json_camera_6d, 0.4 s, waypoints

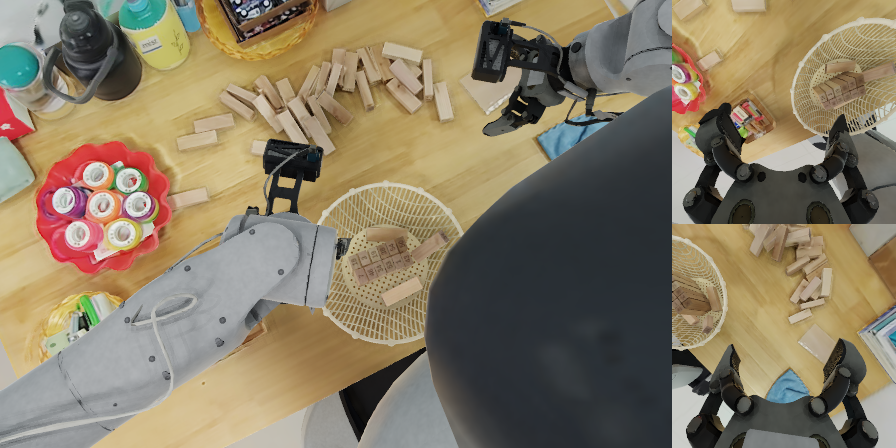R 219 -187 824, -55 3 83, 21 -96 18, 119. L -51 17 785, 0 -7 100, 99 15 1, 120. Camera 946, 0 -19 -98
{"right": {"position": [0.219, -0.187, 0.824], "rotation": [-0.805, -0.277, -0.525, 0.214, -0.960, 0.179], "gripper": 0.119}, "left": {"position": [-0.051, 0.017, 0.785], "rotation": [0.149, -0.986, -0.070, 0.989, 0.148, 0.008], "gripper": 0.120}}

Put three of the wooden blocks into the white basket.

{"done": true}
